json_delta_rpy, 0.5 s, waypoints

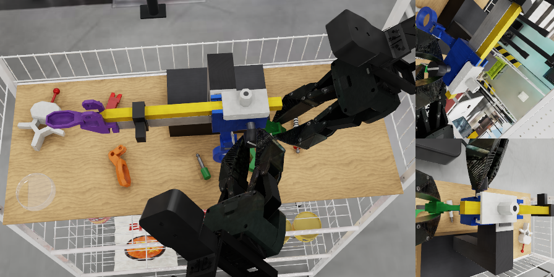R 546 -93 142, -2 66 -75, 100 2 -1, 18. L 509 -44 191, 93 -22 -30, 4 -74 67, 21. Camera 239 38 774, 43 -3 -90, -8 -100 0

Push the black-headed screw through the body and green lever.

{"right": {"position": {"x": -0.1, "y": 0.2, "z": 0.1}, "grip": 0.00}, "left": {"position": {"x": 1.6, "y": -0.2, "z": -0.3}, "rotation": {"roll": 10.8, "pitch": -0.1, "yaw": -0.5}, "grip": 0.00}}
